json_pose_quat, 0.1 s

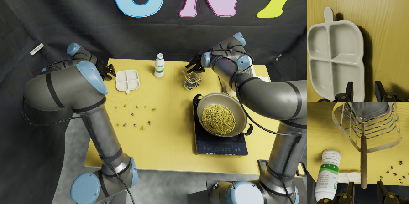R 675 -137 166, -12 73 -67, -99 -17 0, 36. L 685 343 48, 10 -50 -86, -17 85 -51, 35. Camera -37 54 986, 50 1 -87, 5 -100 2
{"right": {"position": [0.675, -0.137, 0.166], "rotation": [0.260, -0.700, 0.589, 0.308], "gripper": 0.036}, "left": {"position": [0.685, 0.343, 0.048], "rotation": [0.026, -0.095, 0.960, -0.261], "gripper": 0.035}}

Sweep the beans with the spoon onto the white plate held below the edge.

{"right": {"position": [0.672, -0.125, 0.156], "rotation": [0.260, -0.700, 0.590, 0.308], "gripper": 0.031}, "left": {"position": [0.686, 0.336, 0.036], "rotation": [0.026, -0.096, 0.960, -0.261], "gripper": 0.022}}
